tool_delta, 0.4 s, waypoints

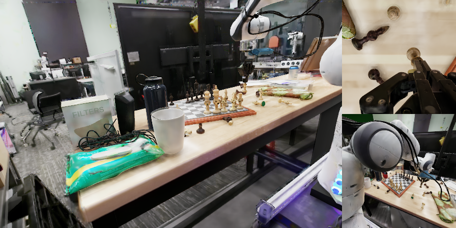R 428 159 993, -1 100 2, -84 0 -54, 7. Camera 273, -3 31 95, 100 9 0

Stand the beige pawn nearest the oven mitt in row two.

R542633425498505488493
